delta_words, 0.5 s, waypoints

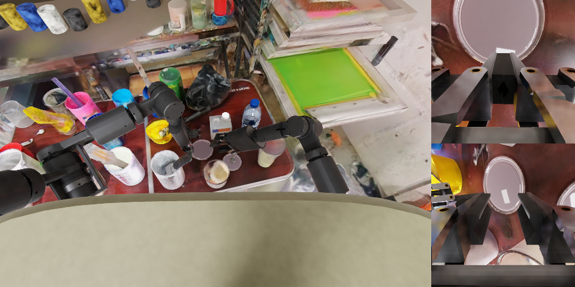R 0 709 390, -62 75 23, 71 66 -25, 28. L -112 752 404, 14 99 1, 16 -1 -99, 0. Base. Head 0 60. Camera 785, -1 87 50, 100 1 0

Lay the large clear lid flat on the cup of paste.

R right 0 tipaway 0 close 1 L left 1 down 4 away 6 tipaway 1 E500500
